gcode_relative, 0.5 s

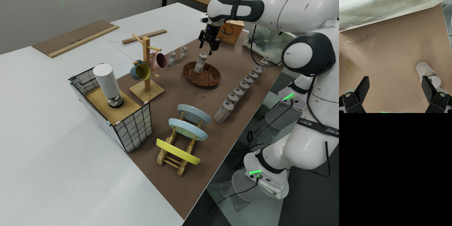R 395 -408 243, 0 0 -100, -92 39 0, 87. L 643 115 163, 0 -1 -100, 97 -24 0, 87. Camera 298 928 619, 32 -49 -81, -74 -66 11

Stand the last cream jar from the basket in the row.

T1 G91 G1 X0.0 Y0.0 Z0.0 A0.0 B0.0 C0.0 S87.1
T2 G91 G1 X-0.1 Y0.2 Z-0.5 A0.0 B0.0 C0.0 S87.6
